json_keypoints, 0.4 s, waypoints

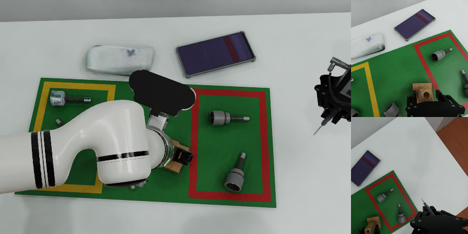R 341 -271 211, 0 0 -100, -61 -80 0, 10. L 360 -19 58, 33 -18 -93, -48 -88 1, 49. Camera 100 -4 763, 42 -4 -91, -9 -100 0
{"right": {"points": [341.0, -271.6, 330.7, 350.4, -259.0, 210.8, 332.0, -283.2, 210.7]}, "left": {"points": [320.7, 3.0, 169.5, 343.4, -49.4, 58.4, 376.4, 11.5, 58.0]}}

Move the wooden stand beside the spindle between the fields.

{"right": {"points": [341.0, -271.7, 330.7, 347.4, -263.2, 210.7, 335.3, -279.2, 210.6]}, "left": {"points": [306.1, 14.2, 217.4, 328.9, -38.3, 106.2, 362.2, 23.6, 106.0]}}
